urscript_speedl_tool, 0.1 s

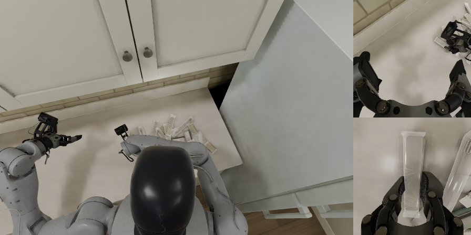R -249 1096 397, -24 90 37, 83 0 55, 27. L -478 811 354, 32 58 75, 92 -2 -39, 121. Camera 1120, 2 88 47, 100 -2 0

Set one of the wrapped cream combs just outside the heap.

speedl(in_tool([0.007, 0.003, -0.016, -0.03, 0.00, 0.00]), a=5) # right
rq_move(165) # right
speedl(in_tool([0.000, 0.000, 0.000, 0.00, 0.00, 0.00]), a=5) # left
rq_move(0) # left
